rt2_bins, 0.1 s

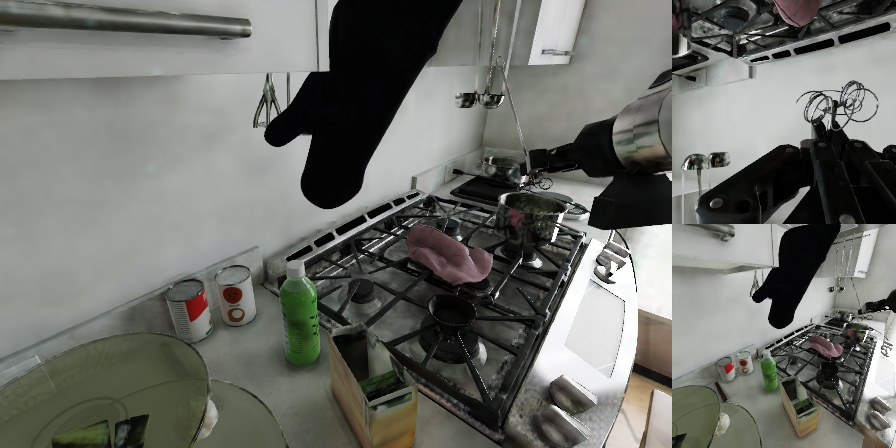R 436 -42 347, 76 -48 -44, 54 84 2, 7. Camera 274 561 503, 65 -62 -43, -69 -72 -1

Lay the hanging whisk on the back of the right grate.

0 131 121 124 130 132 127 255
